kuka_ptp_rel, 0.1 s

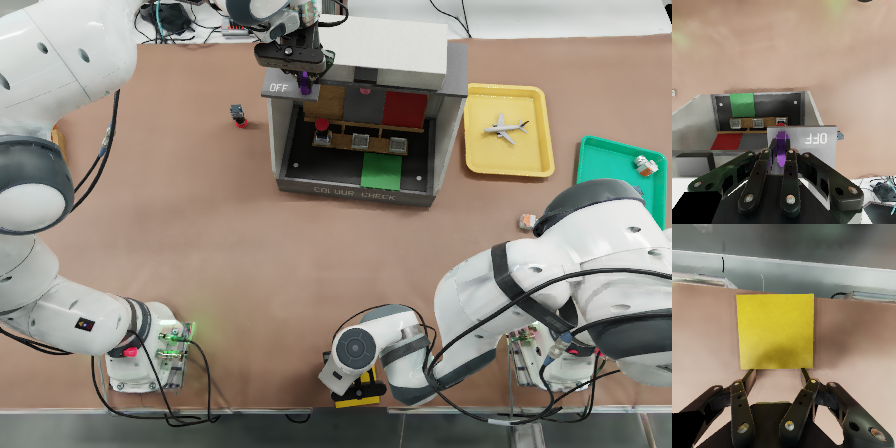R joints 80 26 15 -132 -17 157 -79, -70 -10 7, -1 0 -100, -14 99 0, 70. L joints -19 18 -31 -81 11 98 139, 486 90 389, 1 -1 -100, 16 99 -1, 15. Camera -88 16 1042, 35 1 -94, 0 -100 -1

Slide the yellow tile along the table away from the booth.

R: PTP_REL {A1 -0.01, A2 0.01, A3 0.22, A4 -0.03, A5 -0.04, A6 0.06, A7 -0.21}
R: GRIP(70.0)
L: PTP_REL {A1 -0.04, A2 0.06, A3 0.00, A4 0.08, A5 0.03, A6 -0.03, A7 -0.03}
L: GRIP(0.1)
